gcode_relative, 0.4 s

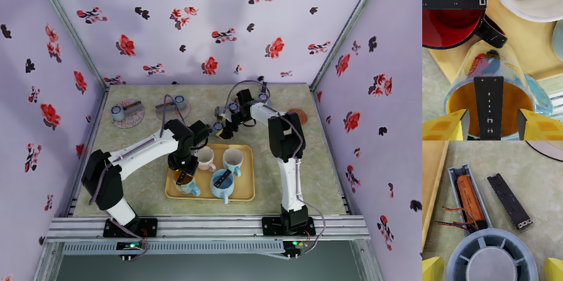R 444 -47 47, 2 76 -65, 100 -4 -2, 80. L 184 95 140, -8 2 -100, -37 -93 1, 40. Camera -168 2 960, 51 -1 -86, -1 -100 1

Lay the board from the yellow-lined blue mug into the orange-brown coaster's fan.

T1 G91 G1 X0.0 Y0.0 Z0.0 A0.0 B0.0 C0.0 S80.4
T2 G91 G1 X-0.4 Y0.6 Z-0.7 A0.0 B0.0 C0.0 S40.0
